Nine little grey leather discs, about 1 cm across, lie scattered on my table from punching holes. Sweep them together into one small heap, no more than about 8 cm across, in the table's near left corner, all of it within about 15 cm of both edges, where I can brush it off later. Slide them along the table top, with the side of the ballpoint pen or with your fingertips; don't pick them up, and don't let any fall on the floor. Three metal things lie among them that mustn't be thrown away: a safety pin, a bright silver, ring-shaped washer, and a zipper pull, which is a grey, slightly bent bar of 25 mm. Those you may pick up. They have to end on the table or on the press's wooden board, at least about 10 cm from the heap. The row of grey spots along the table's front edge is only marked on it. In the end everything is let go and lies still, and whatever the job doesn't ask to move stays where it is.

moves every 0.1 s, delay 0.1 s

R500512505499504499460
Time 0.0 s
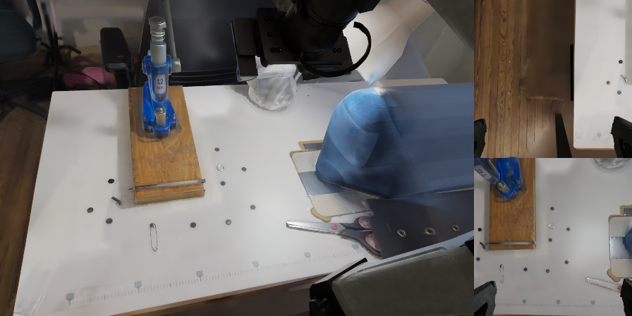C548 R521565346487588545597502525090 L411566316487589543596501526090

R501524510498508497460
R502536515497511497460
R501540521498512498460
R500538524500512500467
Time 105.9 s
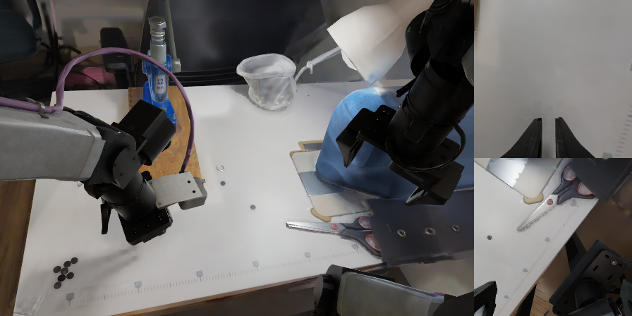C548 R562587320509599511577500436089 L487630323527595513546499411009

L529504517
L526505515500498502500
L527507515499497503500
L533508519499498503500
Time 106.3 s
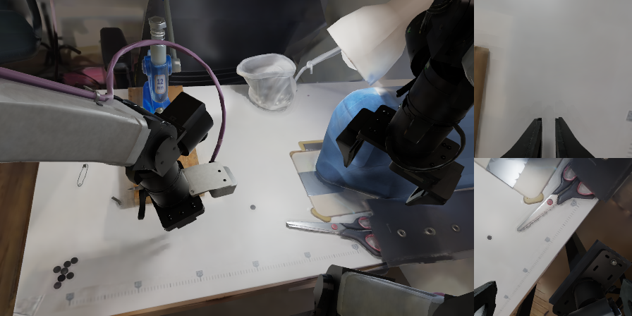C548 R562587320509599511577500436089 L498630329527595514546500411009

L528508514499499503500
L526508514499498503500
L526509514499498503500
L531509517499498503500
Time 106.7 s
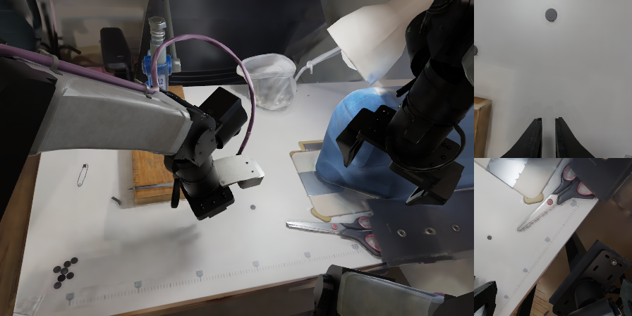C548 R562587320509599511577500436089 L512629335528595514545500411009

L526510514499499503500
L520511511498499504500
L514512509498498504500
L513513508498499504500
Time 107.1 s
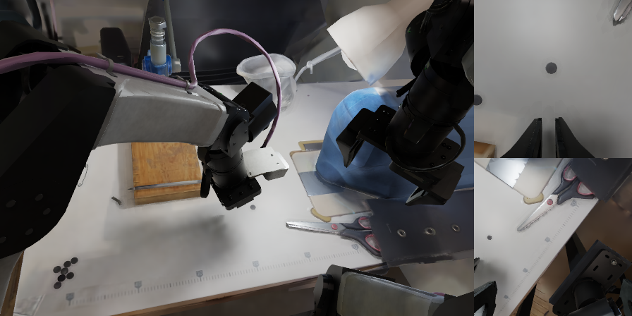C548 R562587320509599511577500436089 L521629340528595514545500411009

L511514505499499504500
L508513504499499504500
L506513504499499504500
L505512504499499503500
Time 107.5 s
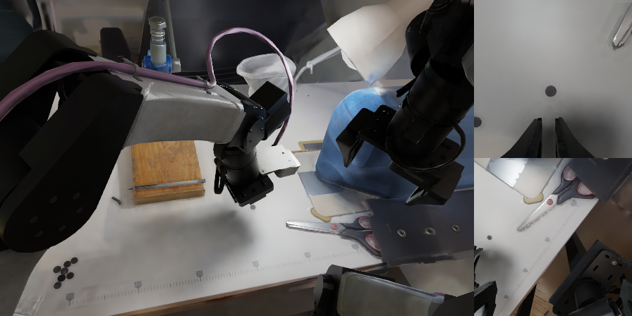C548 R562587320509599511577500436089 L524630341528595514545500411009

L505512505499499503500
L505513504499500503500
L506513504499500503500
L503513502499500503500
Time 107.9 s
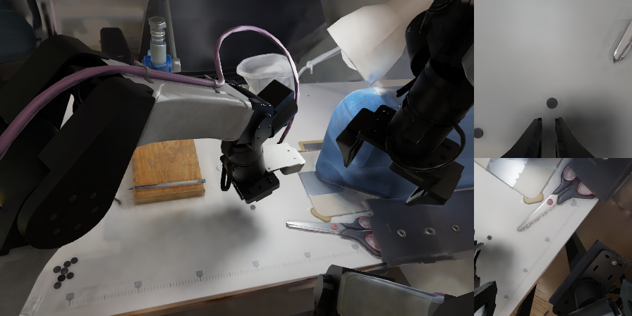C548 R562587320509599511577500436089 L527630343528595514545500411009

L500513500499500503500
L498513500499499503500
L498512500500499503500
L498512500500499503500
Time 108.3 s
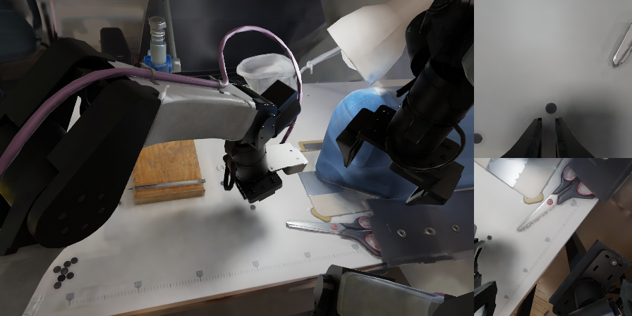C548 R562587320509599511577500436089 L527630342527595513545499411009

L498512500500500503500
L498511500
L498508501
L499504501
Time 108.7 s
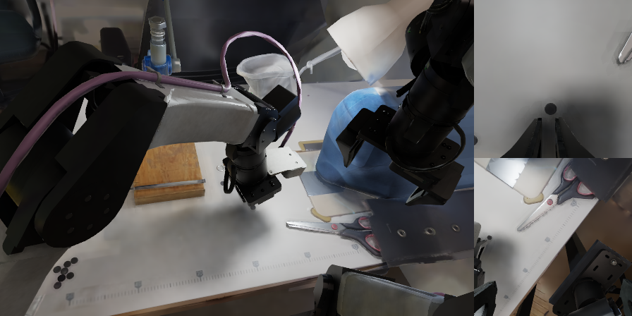C548 R562587320509599511577500436089 L527633342525596513546500411009

hold
hold
hold
hold
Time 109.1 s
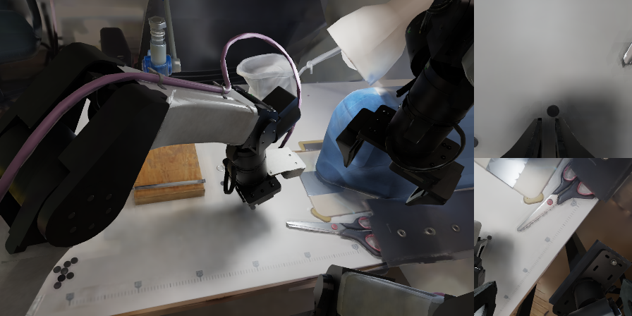C548 R562587320509599511577500436089 L527633343525596514546501411009

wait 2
L508505502
L517509506
L520514507
L518515507
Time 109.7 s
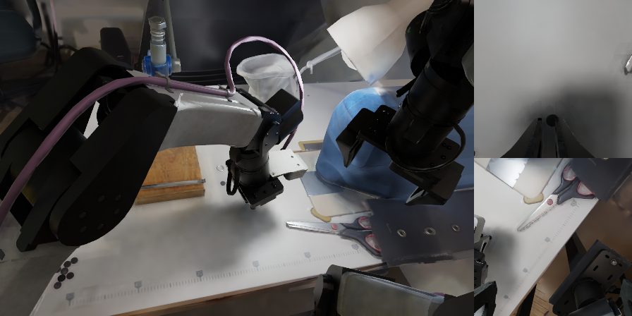C548 R562587320509599511577500436089 L531637344525596513545501411009

L509510504
L505506506
L504505506
L503506505
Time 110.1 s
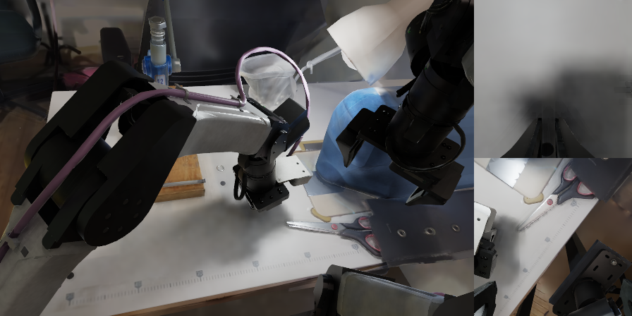C548 R562587320509599511577500436089 L532639344525596513544501410009

L502506504
L502506503
L501506503
L501506503
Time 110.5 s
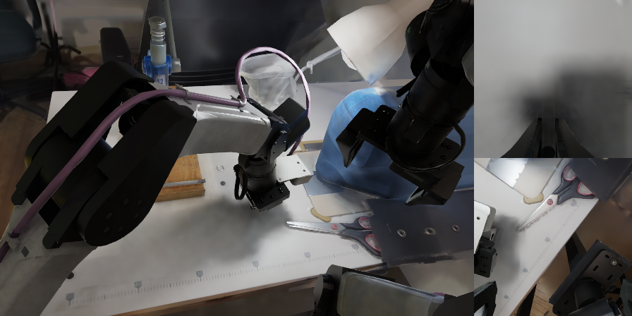C548 R562587320509599511577500436089 L533639344525596513544501410009

L498506501
L495506498
L488507494
L483507491
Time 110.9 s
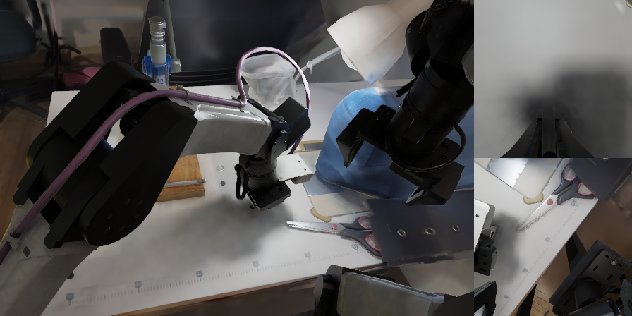C548 R562587320509599511577500436089 L533639345527595515545501411009

L476508486
L470509481497501503500
L462510477495501504500
L456511474494501506500
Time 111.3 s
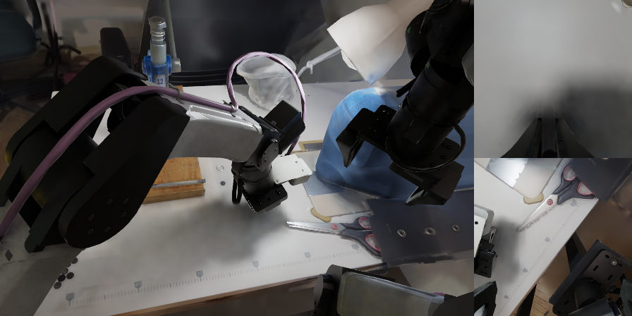C548 R562587320509599511577500436089 L532639344532593519545503411009

L454512473493501507500
L454512472493501508500
L453512471493502508500
L452512470493502509500
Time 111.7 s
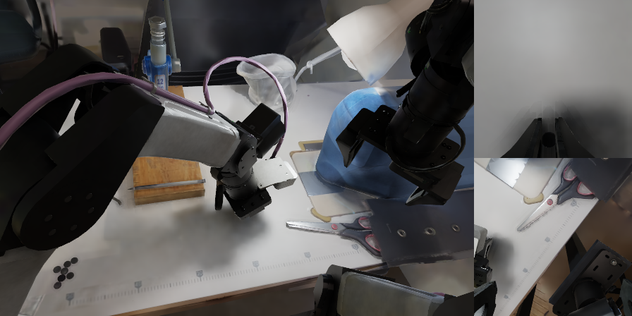C548 R562587320509599511577500436089 L524639341534592519546502411009

L451512469493502509500
L451512469493501509500
L451512468493501509500
L451511468492501509500
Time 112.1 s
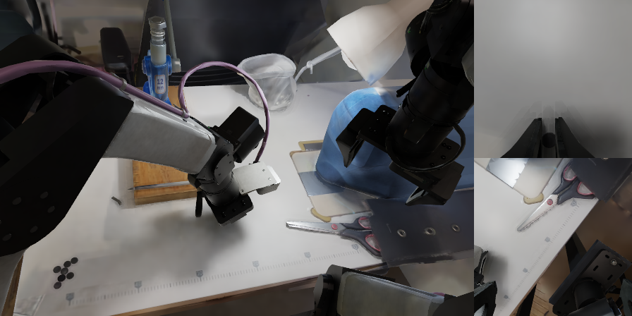C548 R562587320509599511577500436089 L516639337534592520546502411009

L451511468492502510500
L451511467492502509500
L451511467492502509500
L452511466493502509500
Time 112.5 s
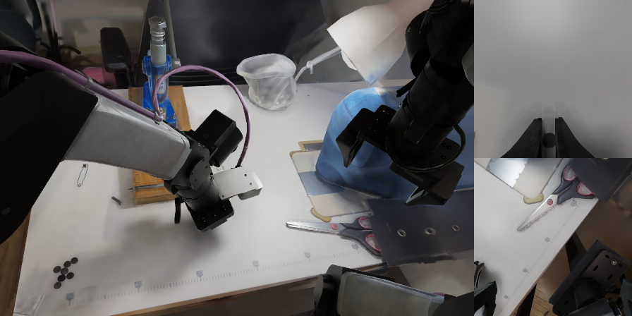C548 R562587320509599511577500436089 L507639334533592519546502411009

L453511466493502509500
L453511466493502509500
L453511466492501509500
L453511465492501508500
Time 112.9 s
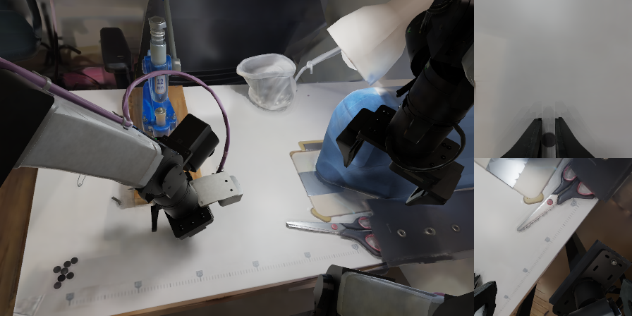C548 R562587320509599511577500436089 L499639330533592520546503411009

L453511465492502508500
L453511464492502508500
L455511464492502508500
L455511463492502509500
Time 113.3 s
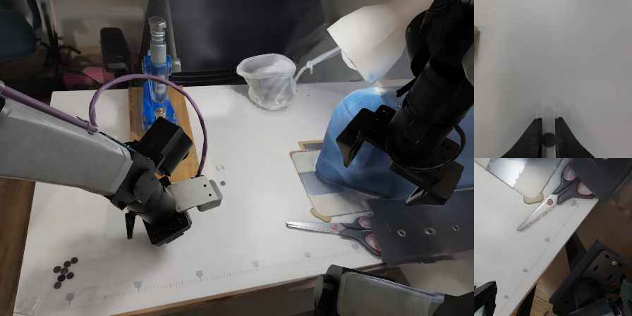C548 R562587320509599511577500436089 L490639326533592520546503411009

L456511462492502508500
L455511462491502508500
L456510461491502508500
L457510461491502508500
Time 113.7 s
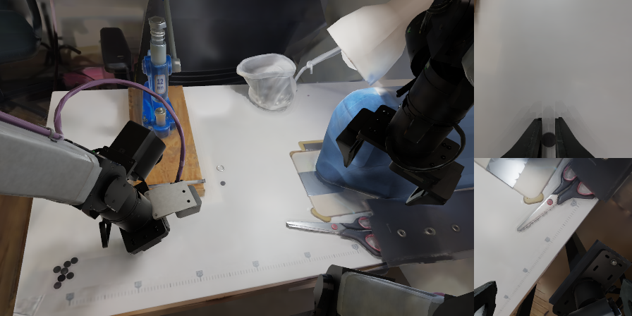C548 R562587320509599511577500436089 L482639323533592521546504412009

L457510460491503508500
L458511459491503507500
L459510459491503507500
L460510459491503507500
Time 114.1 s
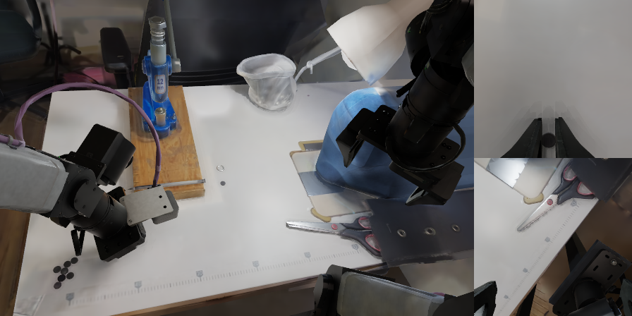C548 R562587320509599511577500436089 L473639319532592522547504412009

L461510458491503507500
L462510458490503507500
L462510457490503506500
L463510457490503506500
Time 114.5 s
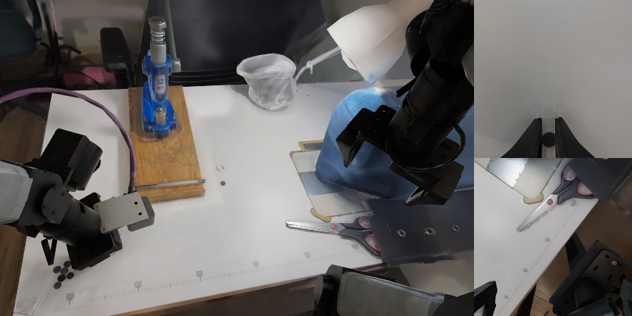C548 R562587320509599511577500436089 L464639316531593522547505412009

L468510458490504506500
L474510460490504506500
L482510464490504505500
L486510466490503505500
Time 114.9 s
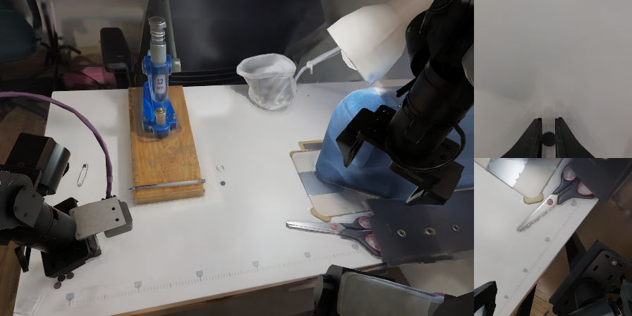C548 R562587320509599511577500436089 L458639313531593522546506412009

L489504467490503505500
L490498467490502505500
L496490471490501504505
L504482479492501503505
